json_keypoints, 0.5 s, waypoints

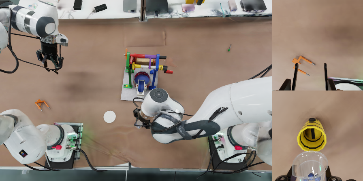R 70 24 93, -21 21 -96, -71 -71 0, 44. L 386 560 218, -50 34 -80, -24 -94 -25, 56. Camera -10 28 930, 33 2 -94, 0 -100 -3
{"right": {"points": [94.3, -0.6, 207.9, 92.2, 46.8, 93.1, 47.0, 1.6, 93.1]}, "left": {"points": [445.1, 519.0, 314.2, 376.6, 524.2, 208.6, 394.7, 595.9, 228.1]}}

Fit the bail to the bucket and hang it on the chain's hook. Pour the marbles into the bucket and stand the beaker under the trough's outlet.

{"right": {"points": [94.5, -0.5, 207.9, 78.4, 32.7, 93.1, 61.3, 15.6, 93.1]}, "left": {"points": [421.7, 474.1, 330.9, 370.4, 513.0, 228.0, 393.5, 540.0, 233.0]}}
